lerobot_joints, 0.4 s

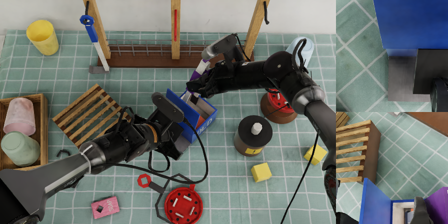R joints 15 105 -77 55 47 -58, 407 -53 142, 28 68 -67, 70 -63 -34, 43. L joints -43 99 -57 5 22 -7, 301 19 56, 37 -33 -87, -67 -74 0, 0. Camera -4 -1 862, 41 2 -91, 2 -100 -2
{"right_j1.pos": 15.1, "right_j2.pos": 105.3, "right_j3.pos": -77.3, "right_j4.pos": 55.1, "right_j5.pos": 46.8, "right_j6.pos": -58.2, "right_grip.pos": 42, "left_j1.pos": -43.4, "left_j2.pos": 98.5, "left_j3.pos": -57.3, "left_j4.pos": 5.4, "left_j5.pos": 22.1, "left_j6.pos": -7.2, "left_grip.pos": 0}

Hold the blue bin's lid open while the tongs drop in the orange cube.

{"right_j1.pos": 15.6, "right_j2.pos": 99.0, "right_j3.pos": -80.3, "right_j4.pos": 43.1, "right_j5.pos": 49.0, "right_j6.pos": -48.5, "right_grip.pos": 40, "left_j1.pos": -43.3, "left_j2.pos": 98.8, "left_j3.pos": -57.2, "left_j4.pos": 5.0, "left_j5.pos": 22.5, "left_j6.pos": -7.1, "left_grip.pos": 0}
